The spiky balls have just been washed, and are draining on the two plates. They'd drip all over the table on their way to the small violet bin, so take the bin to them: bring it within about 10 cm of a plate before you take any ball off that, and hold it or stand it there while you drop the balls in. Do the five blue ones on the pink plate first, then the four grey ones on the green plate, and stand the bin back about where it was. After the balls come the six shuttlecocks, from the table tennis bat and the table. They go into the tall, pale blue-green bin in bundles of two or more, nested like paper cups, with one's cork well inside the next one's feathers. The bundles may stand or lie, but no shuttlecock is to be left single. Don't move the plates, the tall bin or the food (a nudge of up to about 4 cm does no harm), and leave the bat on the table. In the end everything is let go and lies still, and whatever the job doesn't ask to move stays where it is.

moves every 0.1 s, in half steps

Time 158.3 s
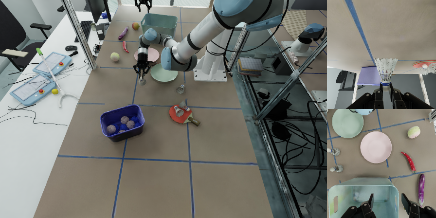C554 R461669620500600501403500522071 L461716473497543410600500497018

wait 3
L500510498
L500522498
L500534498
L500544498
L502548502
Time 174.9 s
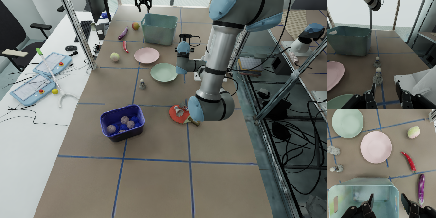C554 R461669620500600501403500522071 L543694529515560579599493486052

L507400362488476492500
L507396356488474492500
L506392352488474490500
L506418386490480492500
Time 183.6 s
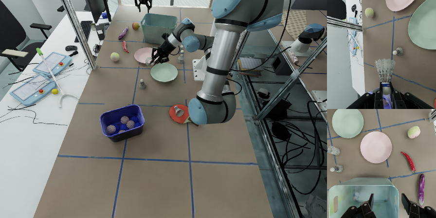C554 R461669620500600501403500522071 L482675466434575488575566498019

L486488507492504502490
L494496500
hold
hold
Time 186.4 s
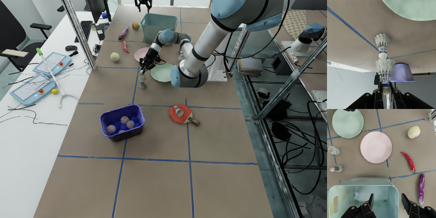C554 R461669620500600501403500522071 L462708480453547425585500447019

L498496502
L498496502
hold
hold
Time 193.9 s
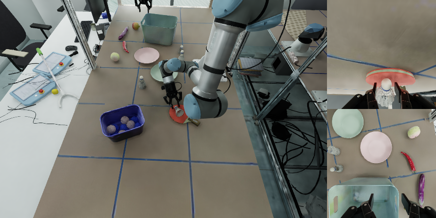C554 R461669620500600501403500522071 L524738422528565430593500537047

L504506498498500500460
L504504498498500500460
hold
L502500502500500500465
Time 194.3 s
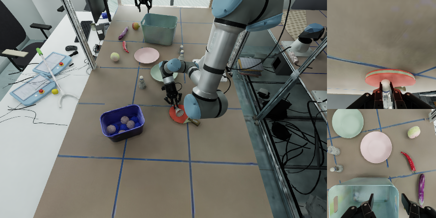C554 R461669620500600501403500522071 L525739422528565429593500537019

L500500502500500500480
L500468504502502500481
L500436506504502500481
L505412534518506497481
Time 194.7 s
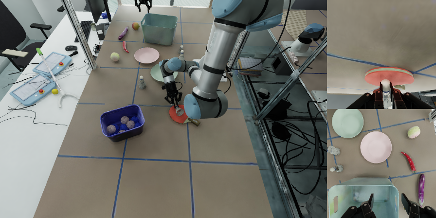C554 R461669620500600501403500522071 L525736423528565429593500536018

L508398560530508495490
L511398586542512492490
L514402604550514490490
L516406613556516490490
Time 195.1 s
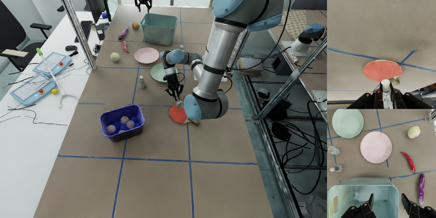C554 R461669620500600501403500522071 L527724432527574439594492532018

L516408617558516490490
L517408621560516490490
L519408623560516490490
L519408623560516490490
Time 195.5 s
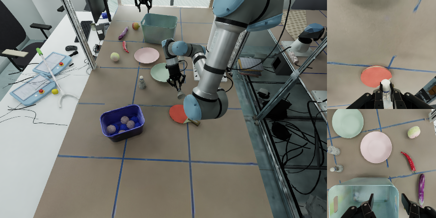C554 R461669620500600501403500522071 L529714446527586457596481522018

L517408625562516490490
L517408625562518490490
L517408625562518490490
L517408625562518490490
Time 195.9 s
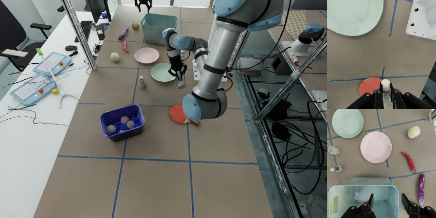C554 R461669620500600501403500522071 L531703462529593477596472510018

L519406625562518490490
L516412617556516492490
L516418607552514492490
L511438578538510495490
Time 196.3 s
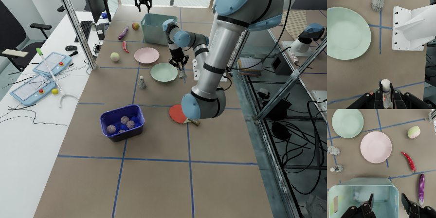C554 R461669620500600501403500522071 L534693476532595498595468496018

L506458552526506497490
L503474528514504497490
L501486514508502500490
L498492508
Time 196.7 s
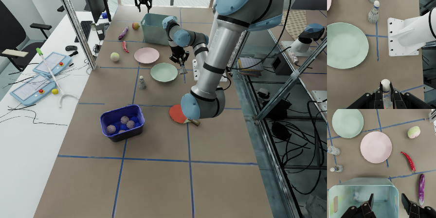C554 R461669620500600501403500522071 L534690480534594504594467492018

L498494504
L498496502
hold
hold
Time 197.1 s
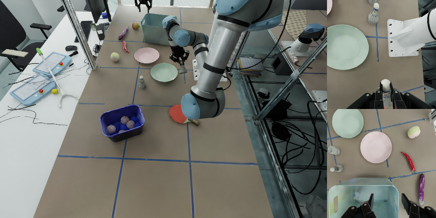C554 R461669620500600501403500522071 L534689481533594505594467491018

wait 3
L498504504
L495508518504502500490
L488518544508504500490
L481528575516508499490
L476538607522510497490
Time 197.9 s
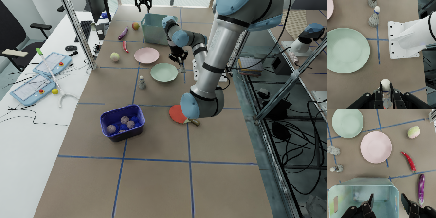C554 R461669620500600501403500522071 L533691485533594508594468489018

L473546637530514497490
L470552663536516497490
L469556683540520494490
L471556697546522494490
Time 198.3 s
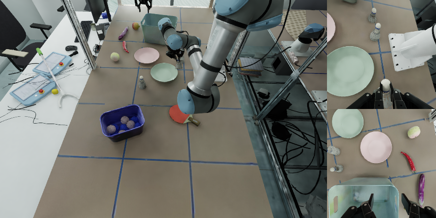C554 R461669620500600501403500522071 L529697504535592519593469479018

L476556707548526494490
L480552711552528494490
L488548711554528494490
L496540704554530494490
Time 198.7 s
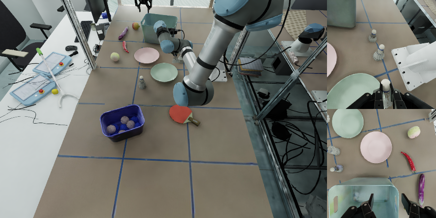C554 R461669620500600501403500522071 L525703529540585533589473462018

L503534694554532494490
L511528682554532494490
L518522667552532494490
L524516649550532494490
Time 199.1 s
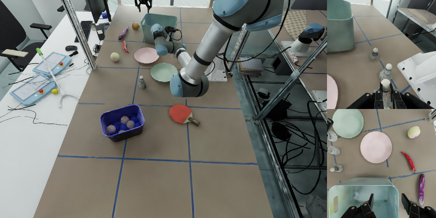C554 R461669620500600501403500522071 L526707551547575546582481446018

L529510631548532494490
L532504613544530496490
L534500595540528496490
L533498579536524497490
